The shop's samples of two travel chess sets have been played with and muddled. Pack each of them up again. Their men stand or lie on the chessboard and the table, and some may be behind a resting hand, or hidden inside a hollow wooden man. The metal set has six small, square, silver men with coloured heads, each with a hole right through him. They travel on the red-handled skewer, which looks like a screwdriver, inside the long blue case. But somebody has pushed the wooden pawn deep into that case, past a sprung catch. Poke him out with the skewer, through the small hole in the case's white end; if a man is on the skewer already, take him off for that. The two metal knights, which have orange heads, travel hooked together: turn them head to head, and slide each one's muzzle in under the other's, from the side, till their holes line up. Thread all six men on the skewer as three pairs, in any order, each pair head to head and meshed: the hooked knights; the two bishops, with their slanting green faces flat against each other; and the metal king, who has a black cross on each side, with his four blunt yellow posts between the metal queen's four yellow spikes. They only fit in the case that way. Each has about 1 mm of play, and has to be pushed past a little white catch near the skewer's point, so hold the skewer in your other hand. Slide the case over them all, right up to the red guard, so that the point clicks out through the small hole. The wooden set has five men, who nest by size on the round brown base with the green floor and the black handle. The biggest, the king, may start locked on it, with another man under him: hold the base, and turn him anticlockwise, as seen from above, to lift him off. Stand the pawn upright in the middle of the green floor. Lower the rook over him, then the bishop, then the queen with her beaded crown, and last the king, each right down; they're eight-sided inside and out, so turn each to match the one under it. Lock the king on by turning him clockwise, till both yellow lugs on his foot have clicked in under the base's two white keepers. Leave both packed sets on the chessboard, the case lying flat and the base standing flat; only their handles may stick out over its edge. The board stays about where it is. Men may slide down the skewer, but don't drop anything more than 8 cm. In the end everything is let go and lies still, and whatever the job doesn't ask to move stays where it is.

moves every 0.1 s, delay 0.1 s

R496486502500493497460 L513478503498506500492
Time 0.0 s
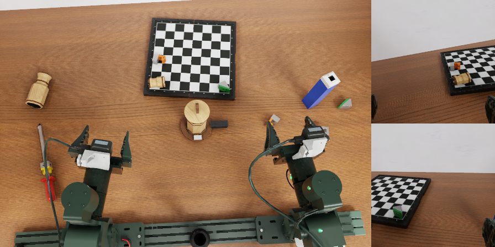C571 R556681312485506599599505515094 L448680306511507599598514488093

R492472504501486495460 L525457505496512499492
R486469506500479493467 L537451508495517499500
R477468505501473491485 L543455509496519498500
R476479502501475492493 L534475506496515498500
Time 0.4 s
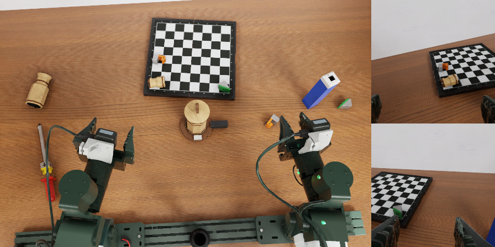C571 R556677314476512596597503524041 L457673309524517596596512473086

R477484501501476492500 L532489505495514499500
R479485502502476492500 L535497504494515499500
R483485503503479493500 L534499504494514499500
R484487503503480493500 L534502503495514498500
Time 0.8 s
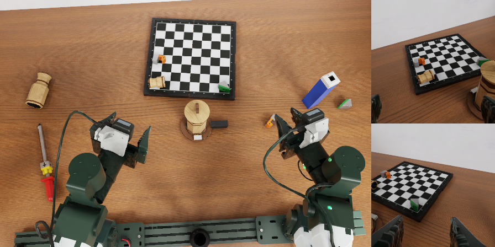C571 R552678316457518589590500543041 L466677310537529588591509459086

R484488503503480493500 L535503503496514498500
R486489504503480493500 L536508502495515499500
R487490505503480492500 L536515501494514499500
R488492505504480492500 L535518500495513499500
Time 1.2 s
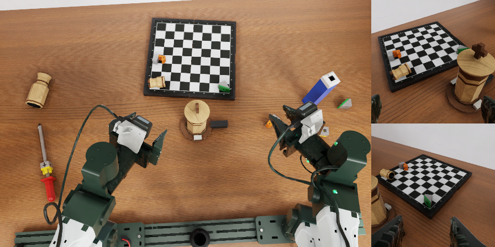C571 R548679317444524579581499558041 L476683311548535580585505447086

R488492506504480492500 L533523498495513499500
R488494506505480493500 L529532497494511500500
R488494506505480493500 L527538496493510500500
R489495506505481493500 L525538496493510500500
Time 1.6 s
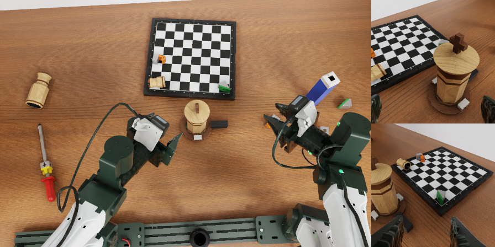C571 R545682318432531566569499572041 L485692312556538573579502438086

R489496507506479492500 L526533504495507500500
R488497509507478492500 L529527512497505500500
R489496509509480493500 L525520513497504500500
R488502508508478493500 L515507511
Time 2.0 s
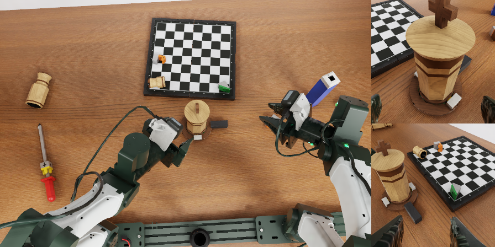C571 R543687319423539551556501583041 L492706313560546566574499433086

R487505508507476493500 L511491511503501498500
R486512510507474493500 L510485509505501497500
R486515510508472493500 L509487508504501498500
R486520510508472494500 L508488507503501498500
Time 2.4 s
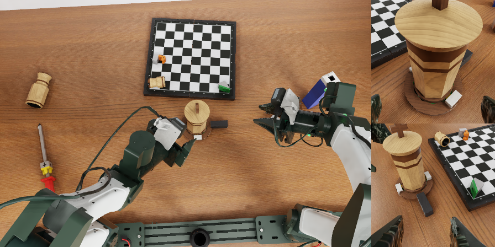C571 R539694319416546528535508593041 L493707314560546566574498433086

R486524512509472494500 L508488507503500498500
R487530512510474494500 L506491505
R488531513510477494500 L503495503
R491528511508481495500 L501497503
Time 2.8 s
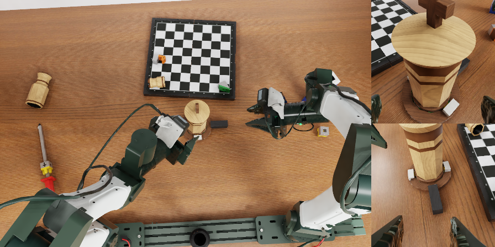C571 R534705321414550505510507599041 L495704315561543566574498432086

R490522509507486497500 L501498502
R490517508507491498500
R489513507506495499500
R490511506503497500500
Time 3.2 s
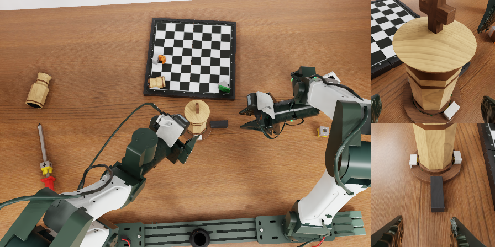C571 R532711322415553498499502600041 L495704316561543566574499433086

R491511502
R492511499
R492511499
R492511498497499501500
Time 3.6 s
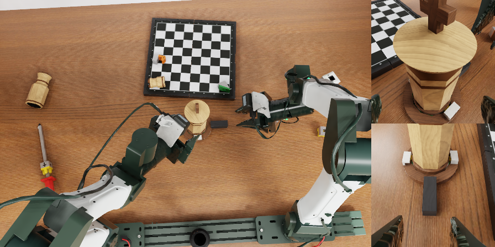C571 R530713323416554498497499600040 L495704316561543567574499433086

R492511497497499501500
R494509497497499501500
R496506498497500501500
R497505498
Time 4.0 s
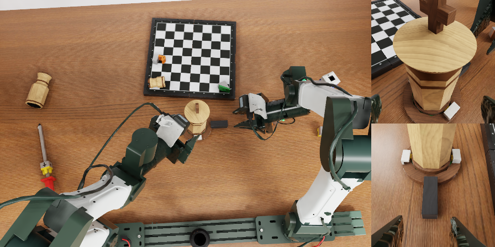C571 R529715323416554497497500600040 L495704316561543567574499433086

R497504498
R497504498
R497503499
R497503499
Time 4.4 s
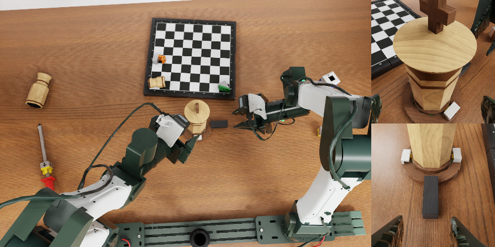C571 R528716323416554497497501600040 L495704316561543567574499433086

R498501499
hold
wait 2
R491508501501499502500 L507504507
R485515502 L512507513501501500500
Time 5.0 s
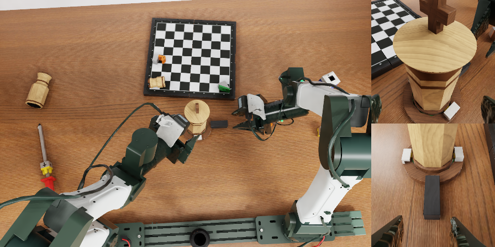C571 R527717324415553497497500600040 L496704316561542567574499433086

R485516499499499502500 L512508513
R487513497497500502500 L510509511
R490511499 L509507510
R490510498 L508507510501499500500
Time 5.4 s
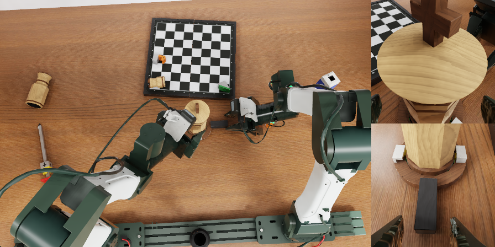C571 R522723324415552496495498600040 L500706321562542566573499432086

R493507498497501500500 L505505507
R497503498 L504506505
L504504505
L504505506
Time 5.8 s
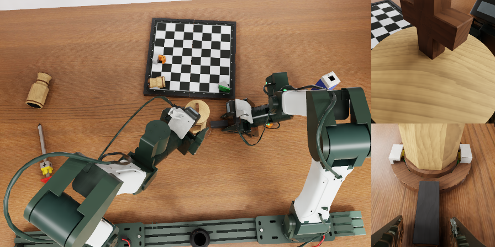C571 R521725323415552496495500600040 L502708323562541567573500432086

L504505506
L504505506
L502503503
L500502502
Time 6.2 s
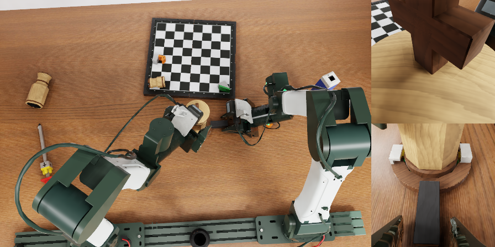C571 R521725323415552496495501600040 L504709325562541567574500432086

L499501500
hold
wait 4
R500500501500500500460 L500501500499500500460
R500500501500500500460 L500501500499500500460
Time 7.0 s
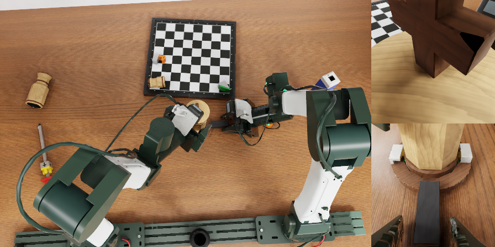C571 R521725323415552496495501600017 L504709325562541567574500432065

R500500501500500500483 L500501500500500500460
R500500501500500500483 L500501500500500500460
R500500501500500500483 L500501500500500500460
L500501500500500500460
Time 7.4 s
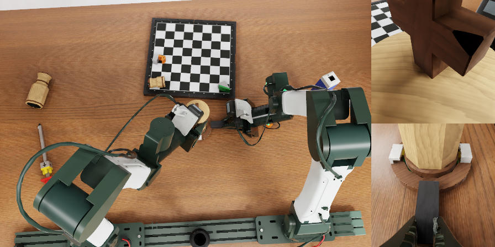C571 R521725323415552496495501600018 L504709325562541567574500432053

hold
hold
L499501500499494500490
L499501500499487500490
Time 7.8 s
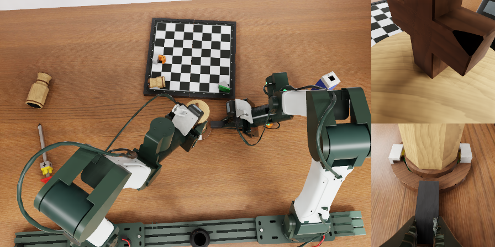C571 R521725323415552496495501600018 L504709325561541568574500433053

L498501501499482500490
L496501501499479499490
L495500502499478499490
L495501503499477499490
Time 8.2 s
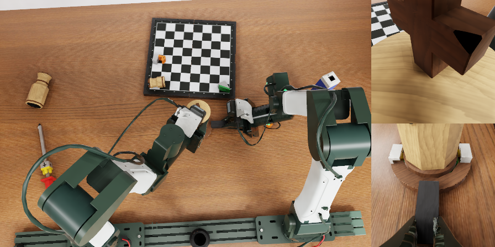C571 R521725323414552496496501600018 L504709325547541578586501448053

L495501503499477499490
L495500503499477499490
L495500503499477499490
L495500502499477498490
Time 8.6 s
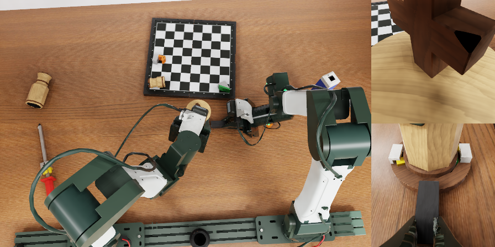C571 R521725323414551496496501600018 L504709326528542586595502468053

L494501502500477498490
L494501502500477497490
L494501501500477497490
L494501501500477497490
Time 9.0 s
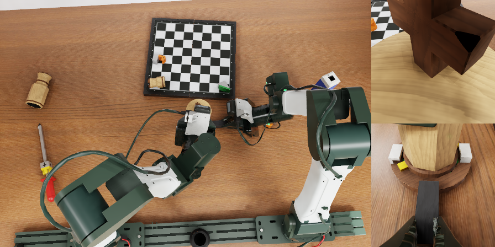C571 R521725323414552496496501600018 L503709326508543590600503490053

L495501500501484497490
L496501500501490496490
L497501499501495497490
hold
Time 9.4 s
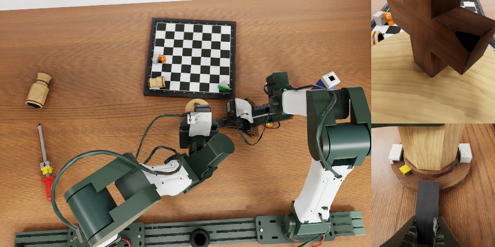C571 R521725324415552496496501600018 L502709326497542591600500503053

hold
hold
hold
R501500499500500500515
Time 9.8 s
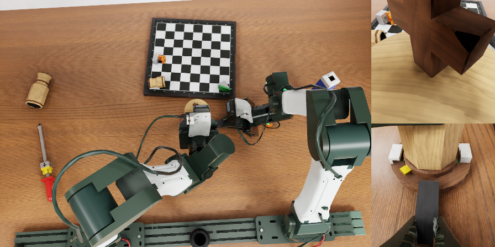C571 R521725324415552496496501600018 L502709326496541591600499505053

R501500499500500500515
R500500499501500500513
hold
R502500499
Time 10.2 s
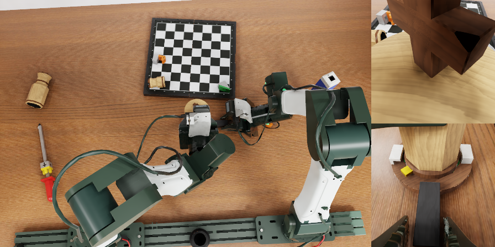C571 R520725323415552495495501600031 L502709326496542591600499505053

R502500499
R504497500 L501490500501501498490
R507495500 L501478501502501497490
R511488501 L501464501502501497490
R516480504 L501450501503501496490
R524467510506501501500 L503432503504500494490
R529455515510500501500 L502422503505500493490
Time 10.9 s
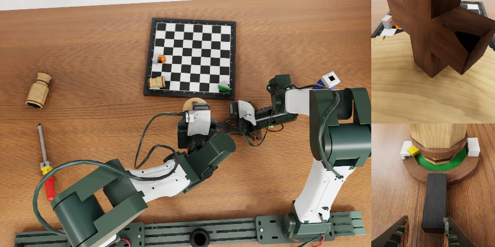C571 R525722320415552492496510599031 L501700325495544590600503504053

R522464516512499500500 L497426507505500493490
R512478515513498500500 L492435511504499492490
R504490510509498500500 L488449512502499495490
R503493507506499500500 L477464519501498495490
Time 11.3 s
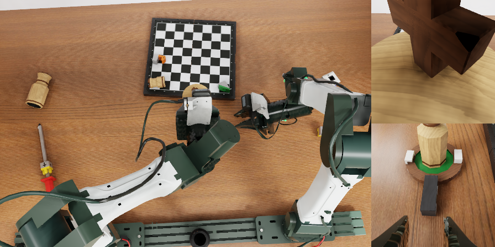C571 R529715322414551494496505600031 L500682326496543590600499505053

R502493507505499500500 L469474525501498495490
R502493507505500500500 L464481528500498496490
R502493507504500500500 L463488525499497497490
R502495505 L463492522500497498490
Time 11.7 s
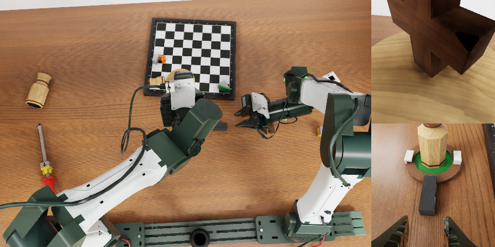C571 R530714323414552495495502600031 L489679334492546589599495511053

R501496504 L461494520500496498490
R501498501 L458498516500494499490
L456504512500493500490
L455508510500492500490
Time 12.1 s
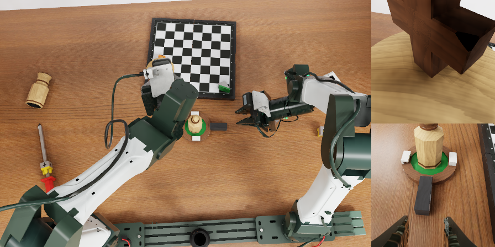C571 R530713324414552496496500600031 L477680341486547587598493520053

L467506505500495500490
L467506503500494501490
L463509503500493501490
L454512504500490501490
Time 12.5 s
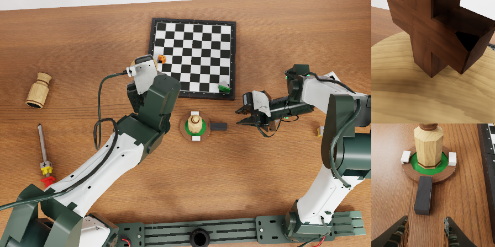C571 R530713324414552496496500600031 L467683343479548585596492528053

L464510502500492501490
L465511501500492502490
L461514501500491502490
L452518501499488502490
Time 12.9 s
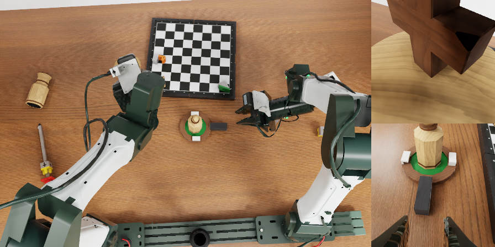C571 R530713324414552496496500600032 L457685345470546584592491538053

L450521500498488503490
L452521500499488503490
L452522500498488504490
L453526498497489506490
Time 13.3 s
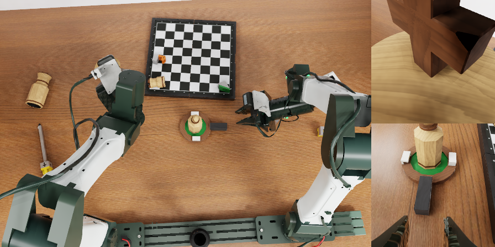C571 R530713324414552496496500600032 L443690347460546579586490550053

L454528497497490507490
L457529495497490508490
L467522493496493507490
L475522492496495507490
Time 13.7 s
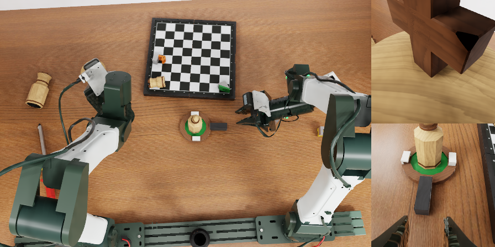C571 R530713324414552496496500600032 L432699348451545574581494558053

L480520493498496506490
L482523492497496506490
L482522490496496505490
L484516491497497505490
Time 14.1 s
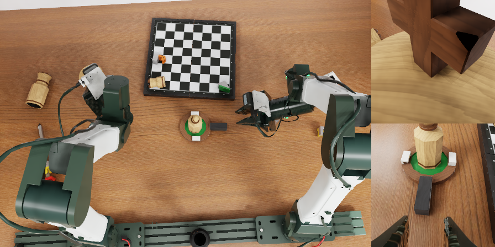C571 R530713324414552496496500600032 L430705349448544573580496559053

L485512492497497504490
L487512492497498504490
L488511492498498503490
L489511492498498503490
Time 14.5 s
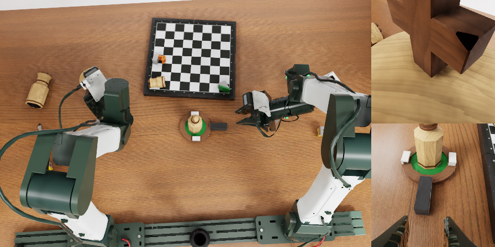C571 R530713324414552496496500600032 L429708349447543573580497560053

L489512491498498503490
L489509492498498503490
L489507491497498503490
L489503492498498503490
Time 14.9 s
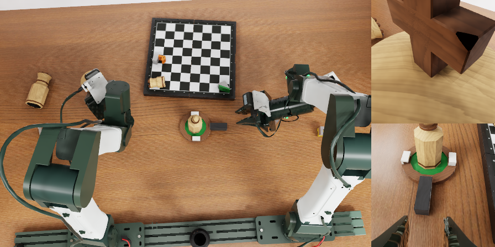C571 R530713324414552496496500600032 L429710349447544573580497560053

L489502492498498503490
L489502492498498503490
L489502492498498503490
L491502493498498503490
L493502494498499502490
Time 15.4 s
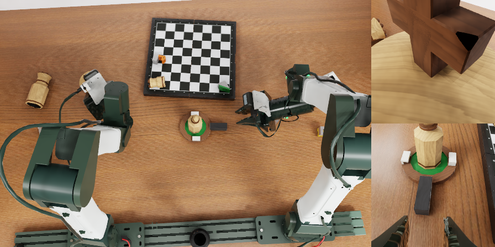C571 R530713324414552496496500600032 L427710348446543572580498560053

L496502495
L497502496
L498501497
L499501498
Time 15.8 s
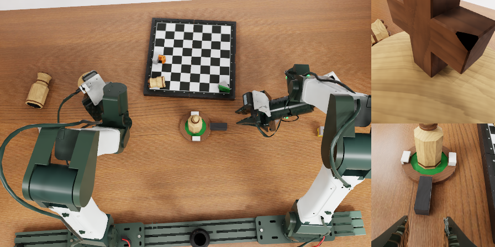C571 R530713324414552496496500600032 L426710347445543572579499561053

hold
hold
hold
L500501499500500500540
L500501499500500500540
